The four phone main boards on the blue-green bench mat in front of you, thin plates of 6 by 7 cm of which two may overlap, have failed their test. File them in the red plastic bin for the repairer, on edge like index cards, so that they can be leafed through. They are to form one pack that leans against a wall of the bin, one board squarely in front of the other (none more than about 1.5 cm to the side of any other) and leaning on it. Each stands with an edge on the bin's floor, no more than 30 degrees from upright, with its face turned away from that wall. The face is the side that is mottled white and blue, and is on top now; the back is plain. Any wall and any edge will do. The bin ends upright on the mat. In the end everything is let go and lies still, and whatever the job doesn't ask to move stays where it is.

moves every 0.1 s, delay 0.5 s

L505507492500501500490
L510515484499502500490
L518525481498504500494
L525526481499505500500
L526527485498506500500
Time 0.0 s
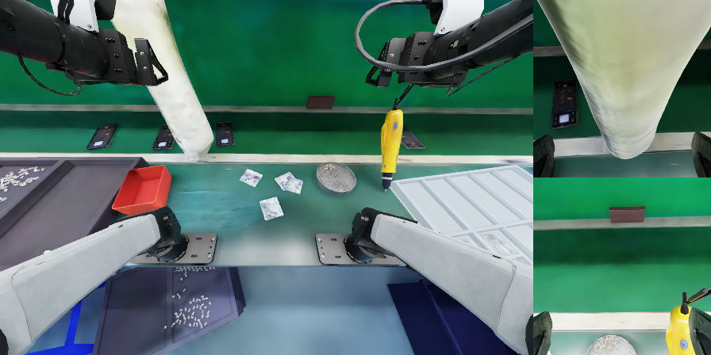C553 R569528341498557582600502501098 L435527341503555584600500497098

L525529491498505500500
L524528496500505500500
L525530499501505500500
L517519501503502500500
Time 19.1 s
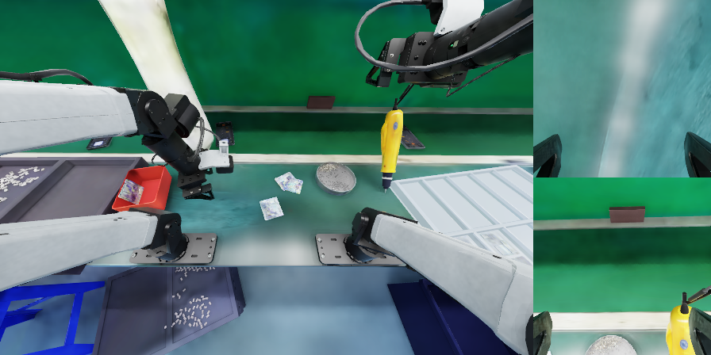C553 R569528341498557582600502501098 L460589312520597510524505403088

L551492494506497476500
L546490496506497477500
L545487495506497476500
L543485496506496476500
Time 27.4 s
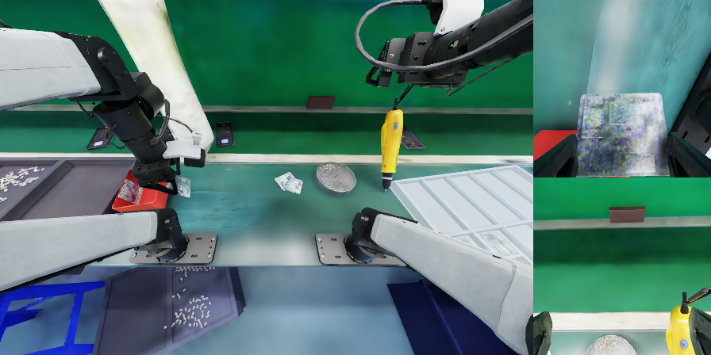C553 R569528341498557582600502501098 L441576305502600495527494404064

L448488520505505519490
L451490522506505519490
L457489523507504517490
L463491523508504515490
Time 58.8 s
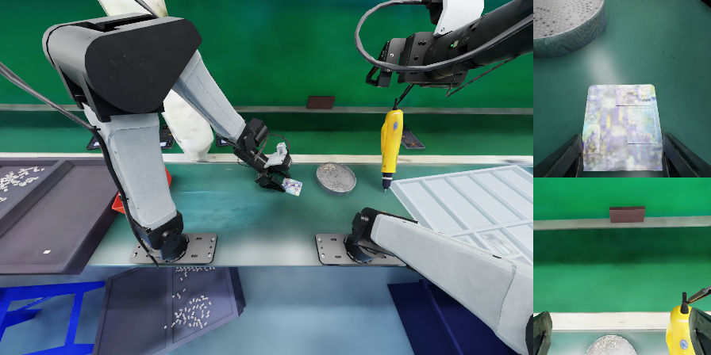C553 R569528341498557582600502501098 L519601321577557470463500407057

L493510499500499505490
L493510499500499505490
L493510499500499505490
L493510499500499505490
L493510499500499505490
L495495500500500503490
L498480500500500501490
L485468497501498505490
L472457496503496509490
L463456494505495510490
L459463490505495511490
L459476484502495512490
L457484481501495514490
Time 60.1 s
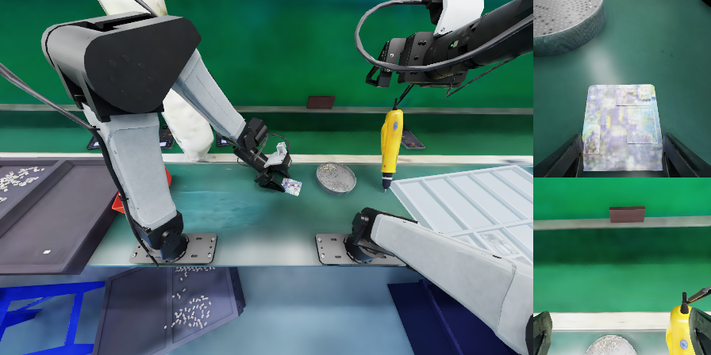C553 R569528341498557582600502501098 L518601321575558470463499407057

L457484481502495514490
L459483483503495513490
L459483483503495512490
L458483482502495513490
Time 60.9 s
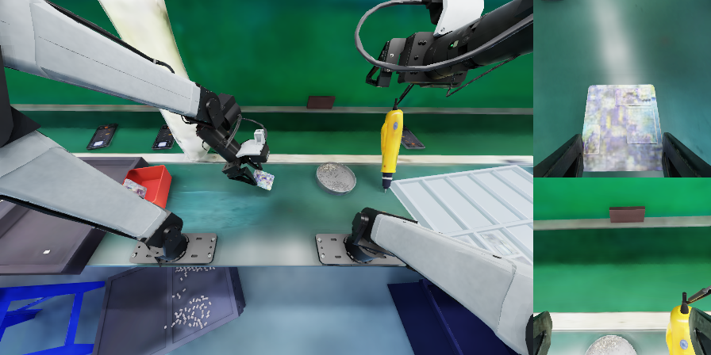C553 R569528341498557582600502501098 L493587318559579486476500403057

L460481481501495513490
L460479482501495513490
L461477485501495512490
L461474488502495512490
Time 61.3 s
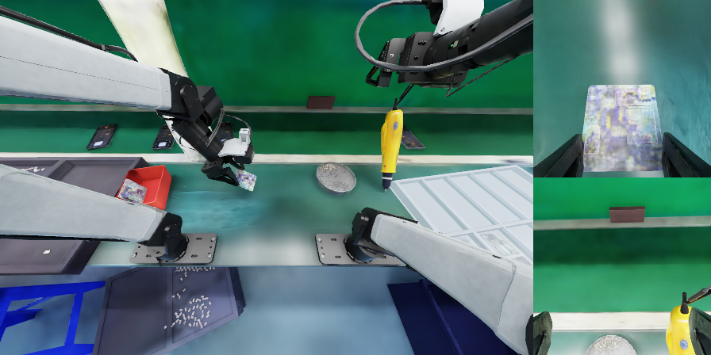C553 R569528341498557582600502501098 L482584316549587492482501402057

L461473489502495512490
L462474490501496512490
L461475491501496512490
L460476492501496513490
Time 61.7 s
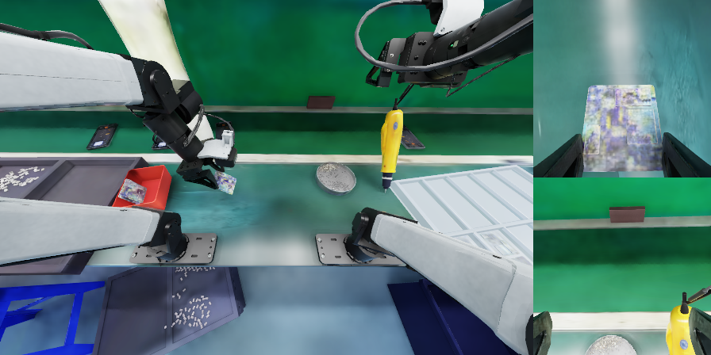C553 R569528341498557582600502501098 L468581311536593495490499401057

L461477492501496513490
L460480494501497513490
L459482495501496513490
L460485497500497512490
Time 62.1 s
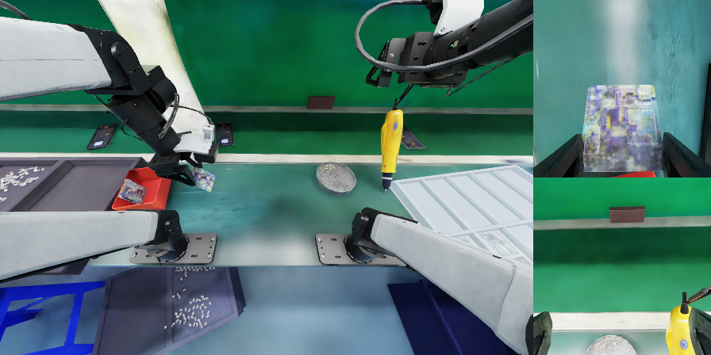C553 R569528341498557582600502501098 L453574310521598499499499400057

L459488499500497512490
L458491500500497513490
L458493502501497513490
L457495505502497513490
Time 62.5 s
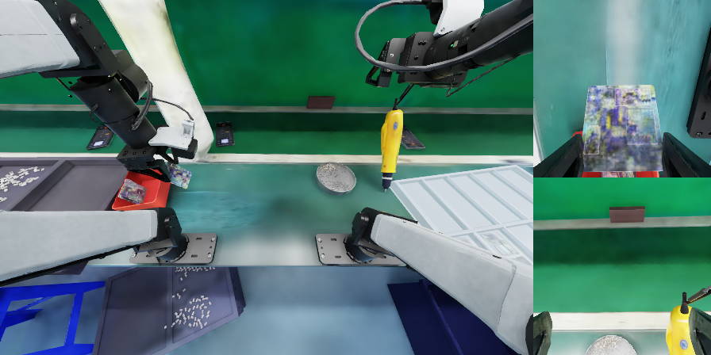C553 R569528341498557582600502501098 L439569309506600499507499400057

L458496508503498513490
L462496509504498512490
L469495510505499511490
L475497510505499509490
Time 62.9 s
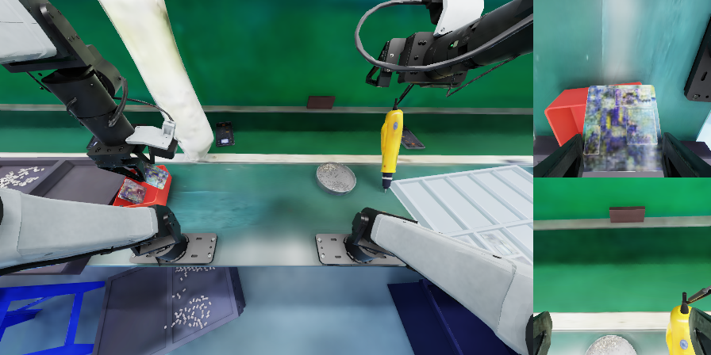C553 R569528341498557582600502501098 L426568308494600495513495401057

L480498509505500508490
L483499508504499506490
L487500506504499505490
L489501505504499504490
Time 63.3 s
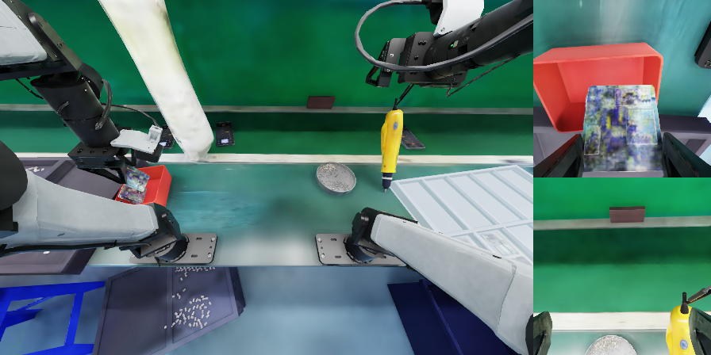C553 R569528341498557582600502501098 L413570308483598491518494402057

L491501504504499503490
L492501504503499503490
L492501505503499503490
L494500504503500503490
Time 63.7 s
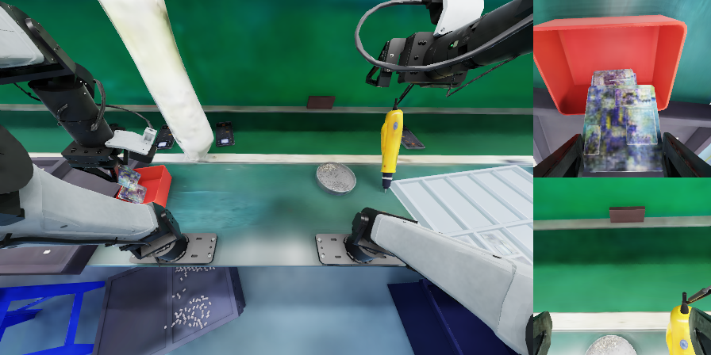C553 R569528341498557582600502501098 L408570310478597492519496402057

L496499503504500502490
L499497503504500501490
L500497503504500501490
L501496503504500501490
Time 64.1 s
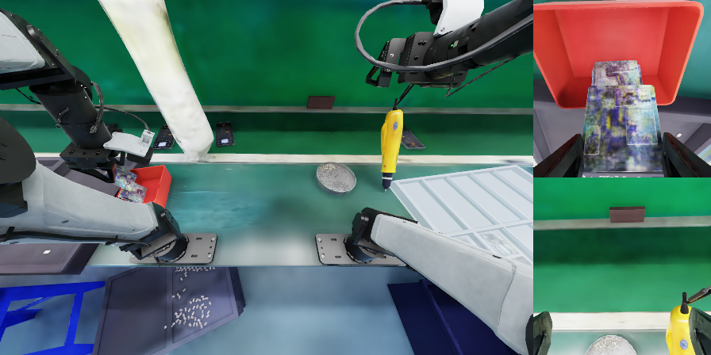C553 R569528341498557582600502501098 L404572310475596492521497402057

L501496503503500501490
L502496502503500500490
L502496502503500500490
L501497502
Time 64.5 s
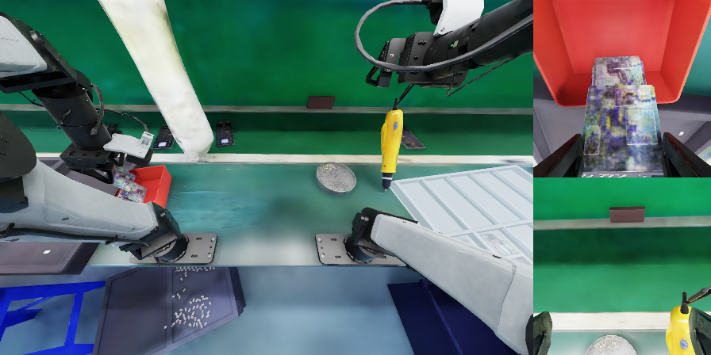C553 R569528341498557582600502501098 L403573310473596491521497402057

L501498501
hold
hold
hold
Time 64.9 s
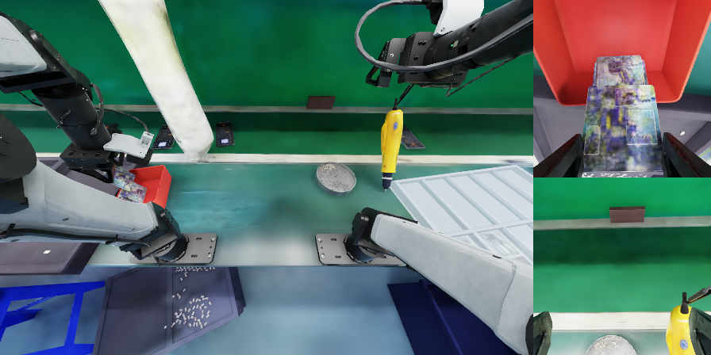C553 R569528341498557582600502501098 L402572310473596492521498402057

L501513501
L501525502
L501523502
L498522504
L495520506
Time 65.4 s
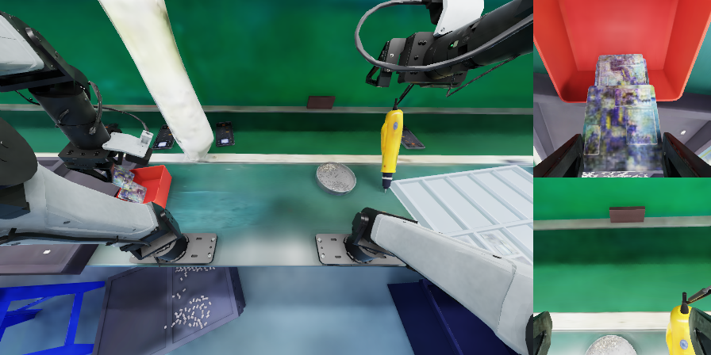C553 R569528341498557582600502501098 L402572311472596494521499402057

L496524504
L497522503
L496518503
L496515503
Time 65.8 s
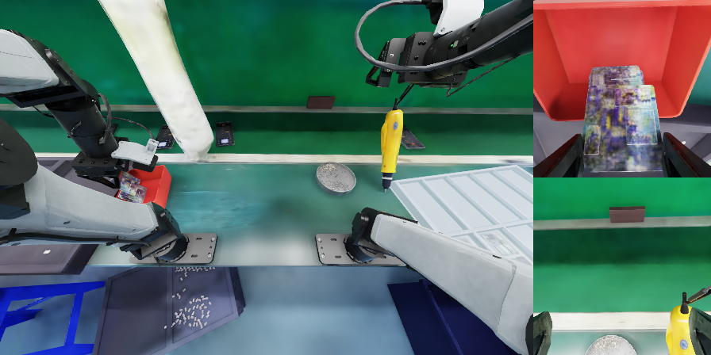C553 R569528341498557582600502501098 L403577309473596492521498402057

L496514502
L497514501
L498513500
L498513500
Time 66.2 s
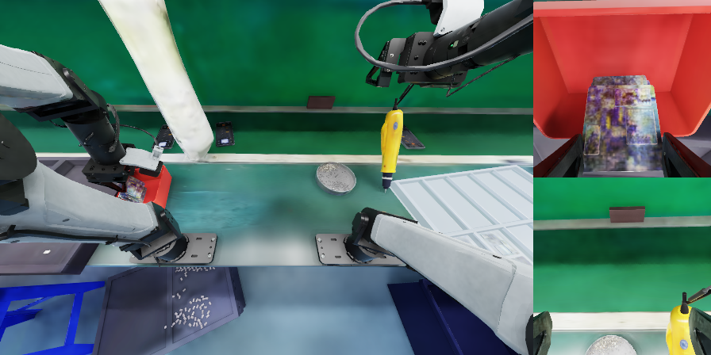C553 R569528341498557582600502501098 L403583310472596494521500402057

L498512500
L498509499
L499507499
L499505499
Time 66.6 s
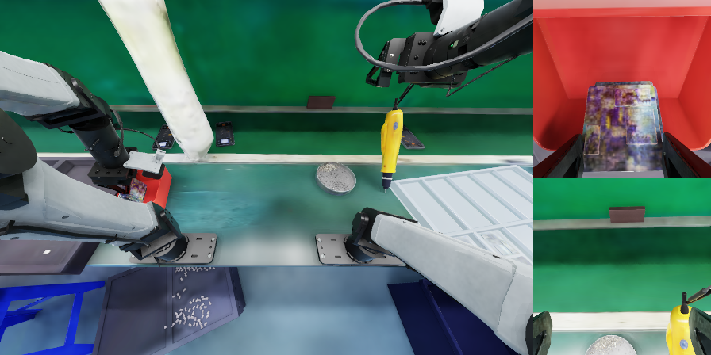C553 R569528341498557582600502501098 L402587311472596495521501402057

L500505498
L500505498
L501505498
L501504498
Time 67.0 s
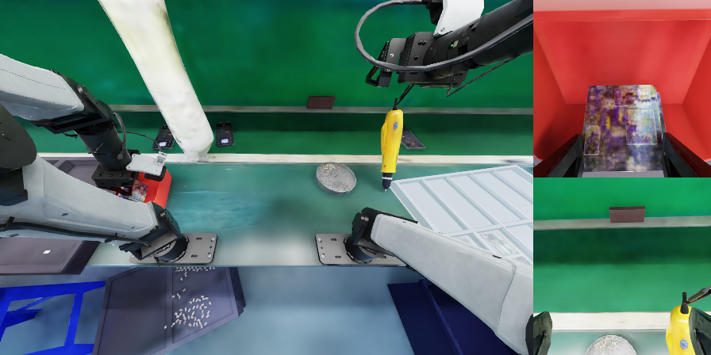C553 R569528341498557582600502501098 L402589311472596495521501402057

L501503498
hold
hold
hold
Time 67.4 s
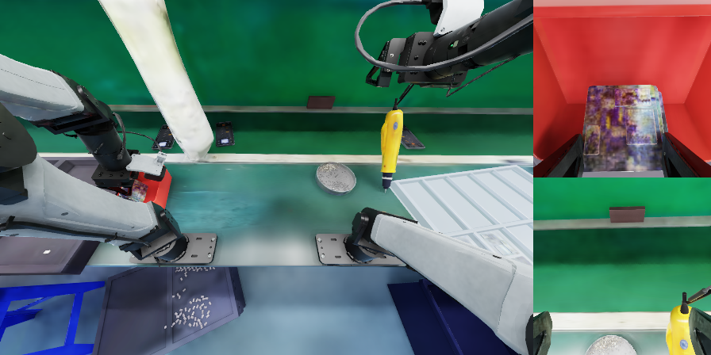C553 R569528341498557582600502501098 L401589311472596495521501402057

hold
L500500500500500500514
L500500500500500500512
L500500500500500500510
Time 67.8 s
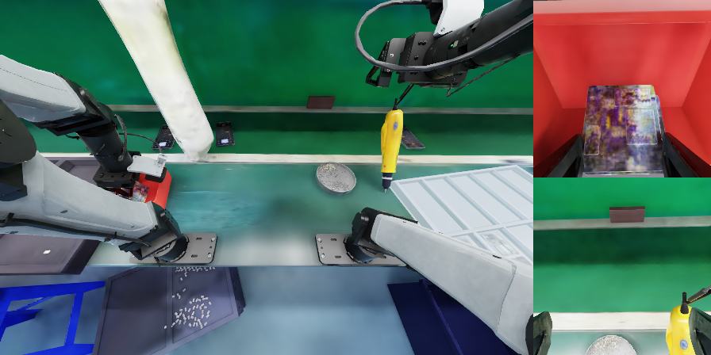C553 R569528341498557582600502501098 L402590311472596494521500402057

hold
hold
hold
L504498501
L509496502
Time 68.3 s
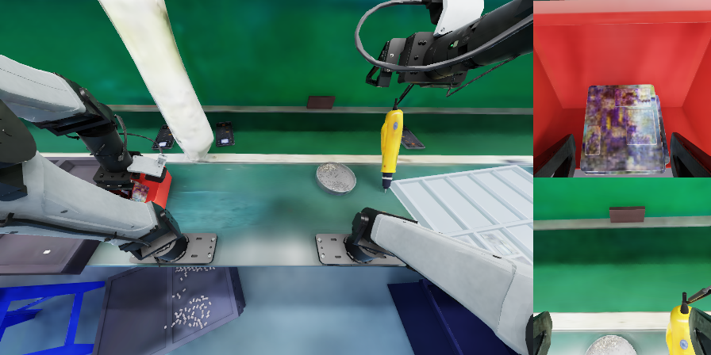C553 R569528341498557582600502501098 L402590311472596494521500402068

L511488503
L513480502
L509465501
L505453502502498501500
L502451500502498501522
L503456496500498500522
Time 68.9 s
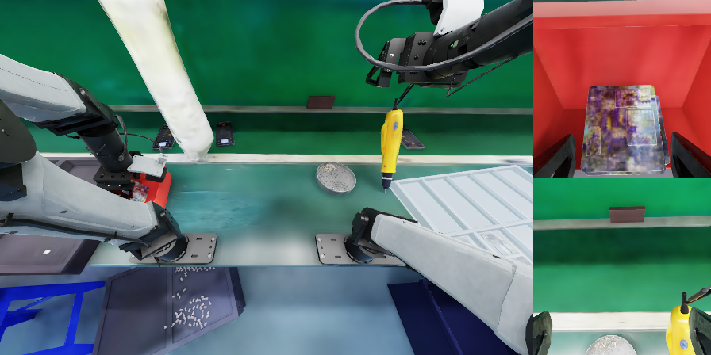C553 R569528341498557582600502501098 L402590311473596494520500402068

L505472493498498499512
L505484493
L505492494
L503493497
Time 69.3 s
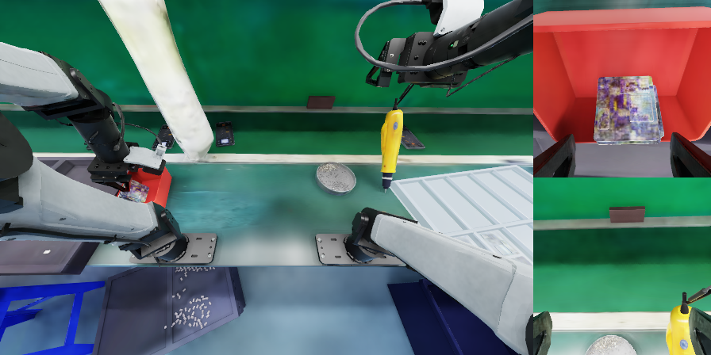C553 R569528341498557582600502501098 L404583312473596495520500402068

L502492499
L501492500
L501493501
L500495501
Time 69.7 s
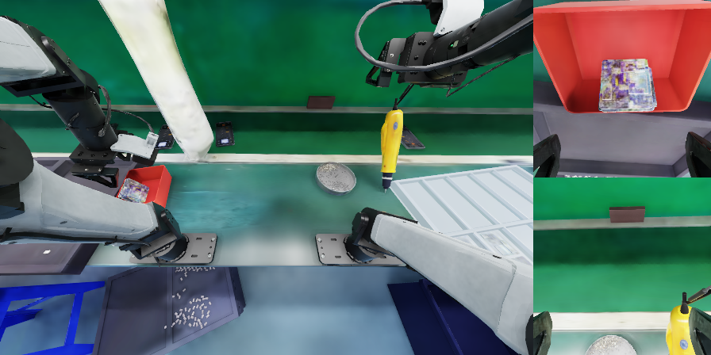C553 R569528341498557582600502501098 L404574312473596495520500402090

L500497500
L500498500
hold
hold
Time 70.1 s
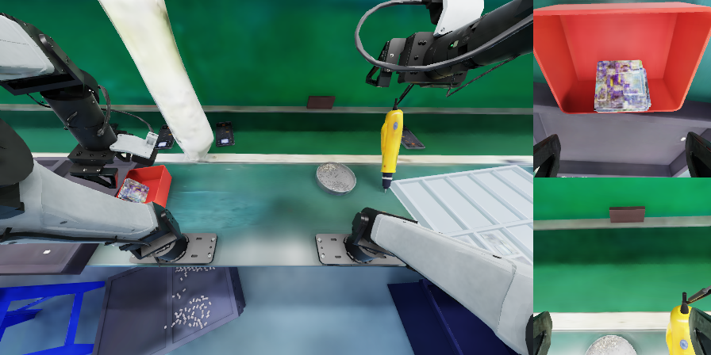C553 R569528341498557582600502501098 L405573311474596493521499402090

hold
hold
hold
hold
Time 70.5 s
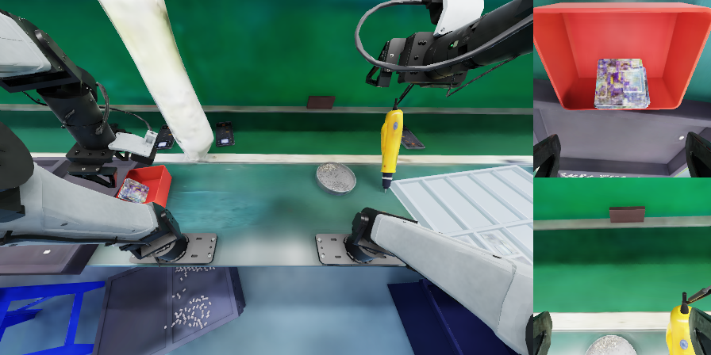C553 R569528341498557582600502501098 L405573311473596494522500402090

hold
hold
hold
hold
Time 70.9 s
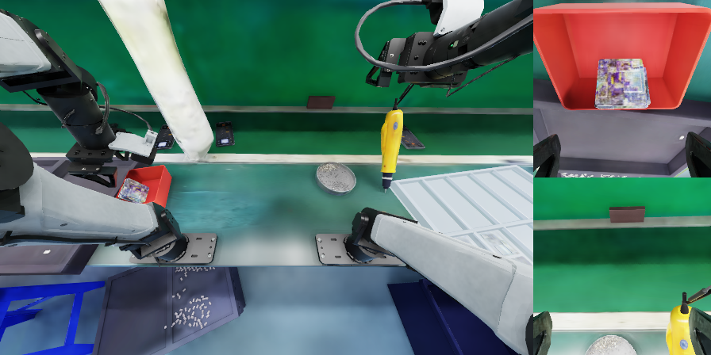C553 R569528341498557582600502501098 L405572311473596494522500402090

hold
hold
hold
hold
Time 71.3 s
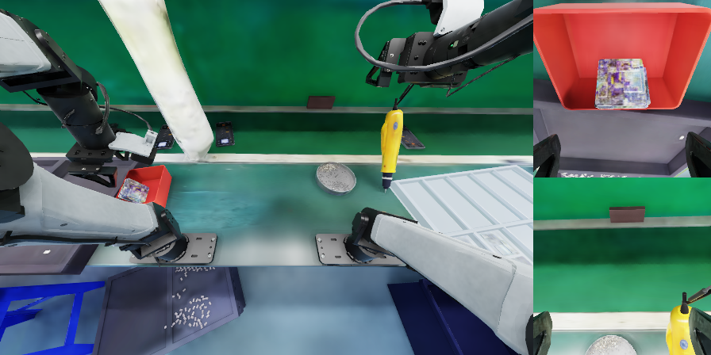C553 R569528341498557582600502501098 L405572311473596494522500402090

done
